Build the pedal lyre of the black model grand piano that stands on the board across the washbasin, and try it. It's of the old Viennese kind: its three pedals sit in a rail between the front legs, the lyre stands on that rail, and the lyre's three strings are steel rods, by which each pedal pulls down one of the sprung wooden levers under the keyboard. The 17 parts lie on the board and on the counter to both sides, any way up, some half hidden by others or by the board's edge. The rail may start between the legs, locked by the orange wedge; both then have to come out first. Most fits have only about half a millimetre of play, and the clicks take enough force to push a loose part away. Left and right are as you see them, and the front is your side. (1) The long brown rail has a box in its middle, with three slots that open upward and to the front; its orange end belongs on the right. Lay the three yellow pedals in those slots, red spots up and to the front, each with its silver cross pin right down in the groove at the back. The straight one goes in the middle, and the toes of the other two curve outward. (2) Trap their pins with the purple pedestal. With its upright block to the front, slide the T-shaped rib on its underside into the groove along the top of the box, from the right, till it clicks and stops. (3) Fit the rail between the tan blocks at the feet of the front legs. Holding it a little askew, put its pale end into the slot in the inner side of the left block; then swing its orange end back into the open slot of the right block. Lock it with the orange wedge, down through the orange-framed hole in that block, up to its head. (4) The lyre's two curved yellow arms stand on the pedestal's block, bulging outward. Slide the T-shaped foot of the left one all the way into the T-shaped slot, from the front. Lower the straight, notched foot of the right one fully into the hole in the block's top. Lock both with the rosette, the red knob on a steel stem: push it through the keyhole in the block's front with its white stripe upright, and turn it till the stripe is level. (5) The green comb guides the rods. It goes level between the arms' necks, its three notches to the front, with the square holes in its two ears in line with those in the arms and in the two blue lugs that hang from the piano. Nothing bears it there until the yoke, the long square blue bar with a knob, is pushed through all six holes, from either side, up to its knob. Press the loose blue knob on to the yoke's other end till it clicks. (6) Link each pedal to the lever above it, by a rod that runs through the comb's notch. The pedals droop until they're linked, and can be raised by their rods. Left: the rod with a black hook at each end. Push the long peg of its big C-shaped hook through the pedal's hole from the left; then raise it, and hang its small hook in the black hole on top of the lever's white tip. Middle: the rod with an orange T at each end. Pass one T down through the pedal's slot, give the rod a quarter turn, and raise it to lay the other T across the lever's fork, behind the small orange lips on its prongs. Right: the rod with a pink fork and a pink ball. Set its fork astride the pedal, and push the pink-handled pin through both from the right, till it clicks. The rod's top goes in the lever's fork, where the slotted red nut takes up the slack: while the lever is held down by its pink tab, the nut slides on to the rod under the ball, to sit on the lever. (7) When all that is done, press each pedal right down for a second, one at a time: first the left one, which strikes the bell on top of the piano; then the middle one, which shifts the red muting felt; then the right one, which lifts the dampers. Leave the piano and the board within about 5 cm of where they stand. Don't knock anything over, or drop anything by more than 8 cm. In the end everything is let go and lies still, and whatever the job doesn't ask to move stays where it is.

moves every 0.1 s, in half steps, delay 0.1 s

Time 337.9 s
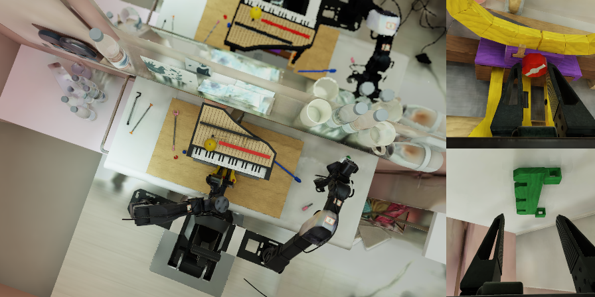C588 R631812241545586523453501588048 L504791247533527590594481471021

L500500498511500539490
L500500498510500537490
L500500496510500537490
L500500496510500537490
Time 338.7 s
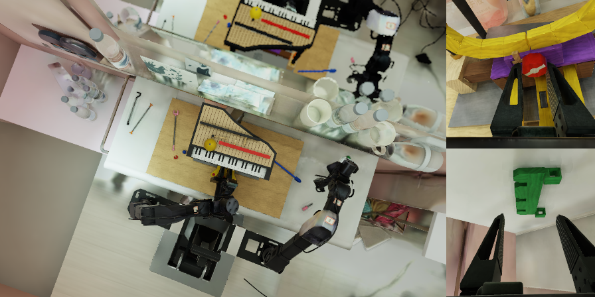C588 R631812241545586523453501588048 L503791247517525595589537474021

L500500496510500537490
L500500496510500537490
L500498498510500537490
L500498498510500531490
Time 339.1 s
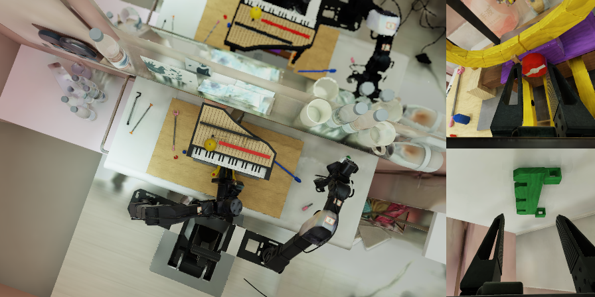C588 R631812241545586523453501588048 L502791247511522597576561478021

L500500496509500525490
L500500496504500514490
hold
hold
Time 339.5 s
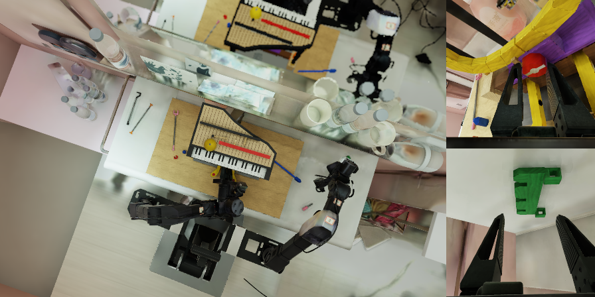C588 R631812241545586523453501588048 L502791247508520598568570480021

hold
hold
L500500498500500500514
L498500498500502500509
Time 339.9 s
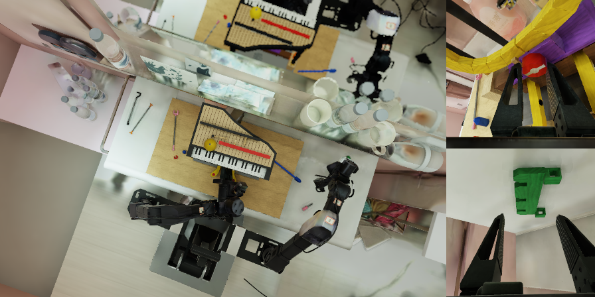C588 R631812241545586523453501588048 L502791247508520598568570480023

hold
hold
L499494492
L500488484500502498500
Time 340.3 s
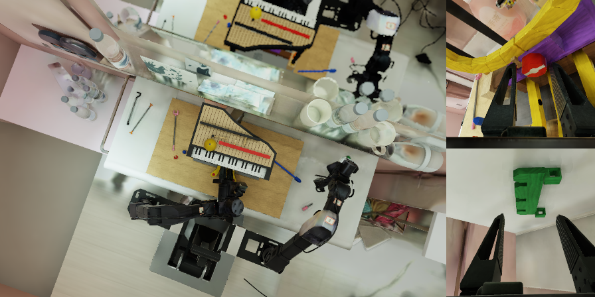C588 R631812241545586523453501588048 L502791247508520598568570480030

L501488478
L499490476
L499494476
L499496478
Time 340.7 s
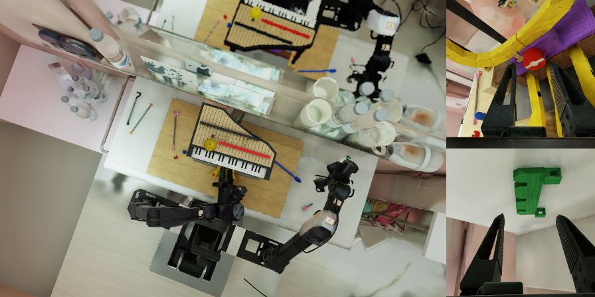C588 R631812241545586523453501588048 L502790243509520598569569479030

L500498482
L500500484
L500498484
L500500484
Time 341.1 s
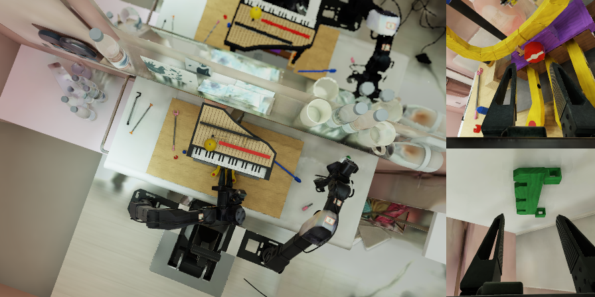C588 R631812241545586523453501588048 L502789240509520598570569479030

L500500486
L501502492
L502502496
hold
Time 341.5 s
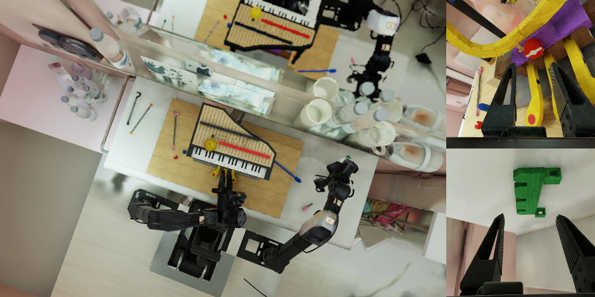C588 R631812241545586523453501588048 L501788238509520598569569479030

hold
R506516501
R512532503
R514540502
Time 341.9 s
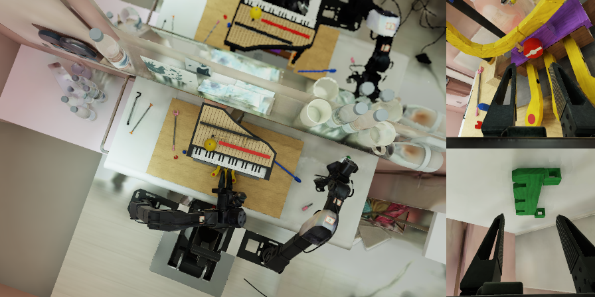C588 R632815242546586524453501588048 L502789238509520598569569479030

R514538502
R514530502498502502500
R510522501
R510520501
